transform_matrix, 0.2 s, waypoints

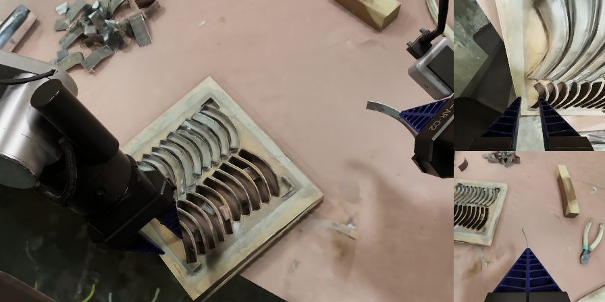R 459 -157 123, 23 67 -70, 95 -33 0, 2. L 210 83 27, -15 -31 -94, 90 -43 0, 32. Camera 203 -162 698, 22 31 -93, 41 -89 -20
right matrix: 0.229 0.945 0.232 0.459 0.666 -0.326 0.671 -0.157 0.710 0.001 -0.705 0.123; gripper: 0.002
left matrix: 0.403 0.903 -0.149 0.210 0.848 -0.429 -0.311 0.083 -0.345 -0.001 -0.939 0.027; gripper: 0.032

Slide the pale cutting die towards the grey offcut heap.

right matrix: 0.235 0.942 0.238 0.460 0.662 -0.334 0.671 -0.158 0.711 0.000 -0.703 0.123; gripper: 0.000
left matrix: 0.407 0.901 -0.148 0.186 0.846 -0.433 -0.310 0.113 -0.344 0.001 -0.939 0.028; gripper: 0.000
